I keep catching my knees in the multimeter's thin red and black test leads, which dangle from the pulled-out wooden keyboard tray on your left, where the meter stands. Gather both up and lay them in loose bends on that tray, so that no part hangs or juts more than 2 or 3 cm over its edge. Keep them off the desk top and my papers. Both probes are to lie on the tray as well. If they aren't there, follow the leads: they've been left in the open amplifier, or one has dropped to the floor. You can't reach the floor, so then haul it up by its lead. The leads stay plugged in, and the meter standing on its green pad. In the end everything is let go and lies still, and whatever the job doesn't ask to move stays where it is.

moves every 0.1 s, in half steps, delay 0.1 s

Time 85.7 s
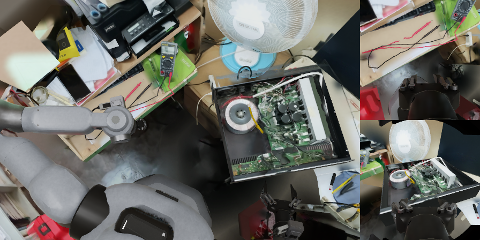C576 R589778261515559580599497484090e525737128 L458785312506599516597491522050e365696299

hold
hold
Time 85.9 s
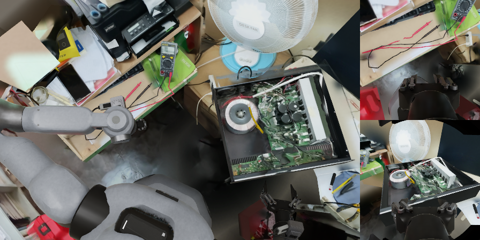C576 R589778261515559580599497484090e525737128 L458785312506599516597491522050e366696299

hold
hold
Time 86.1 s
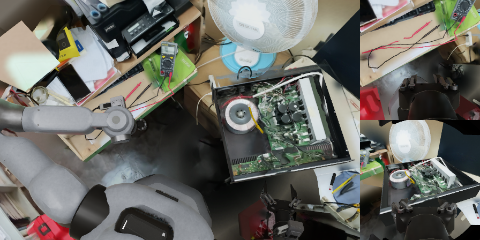C576 R589778261515559580599497484090e525737128 L458785312506598516597491522050e366696299

hold
hold
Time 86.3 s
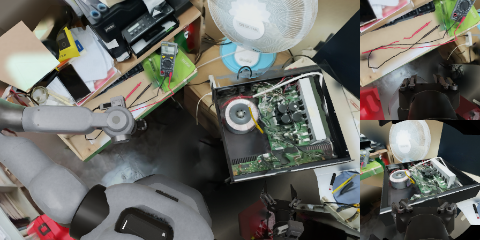C576 R589778261515559580599497484090e525737128 L458785312506598516597491522050e366696299

hold
hold
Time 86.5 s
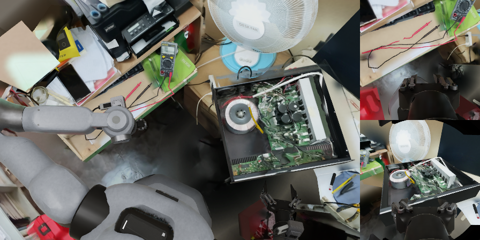C576 R589778261515559580599497484090e525737128 L458785312506598516597491522050e366696299

hold
hold
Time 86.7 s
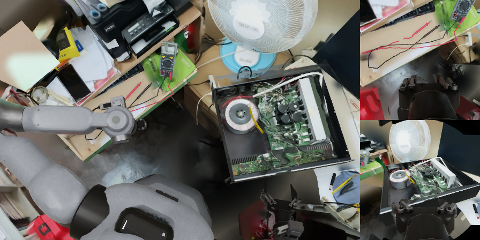C576 R589778261515559580599497484090e525737128 L458785312506598516597491522050e366696299

hold
hold
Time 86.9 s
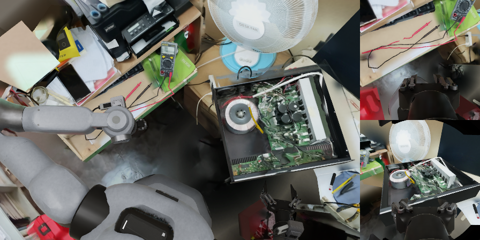C576 R589778261515559580599497484090e525737128 L458785312506598516597491522050e366696299

done
